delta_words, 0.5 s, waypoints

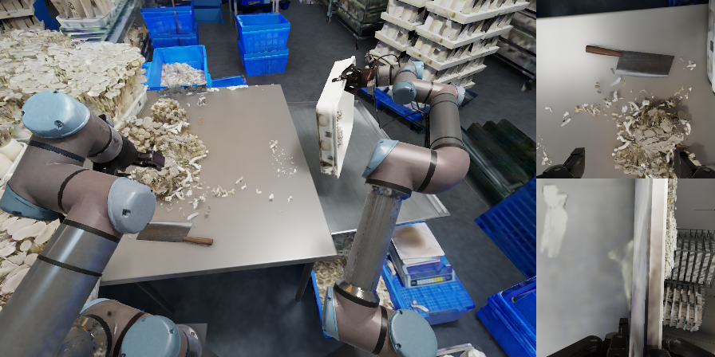R 294 569 1027, -87 33 37, -34 -94 4, 10. L -331 510 468, -2 89 47, -100 -1 -2, 88. Camera 917, 1 76 65, 100 -1 0

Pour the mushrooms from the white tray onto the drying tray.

R right 193 up 45 away 9 tipaway 13 cw 7 tipleft 34 close 10
